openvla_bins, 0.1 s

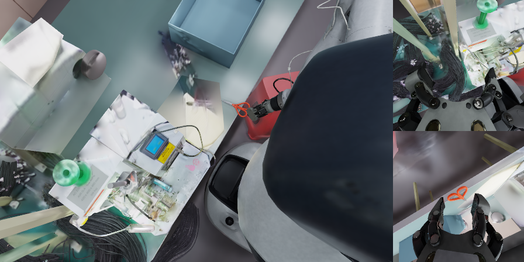R 247 -86 969, -54 17 82, -66 52 -54, 65. L -303 358 547, -50 -54 68, 80 -59 12, 121. Camera 975, 0 -18 -98

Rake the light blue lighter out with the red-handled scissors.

129 128 128 126 118 140 120 128 128 128 128 128 128 255
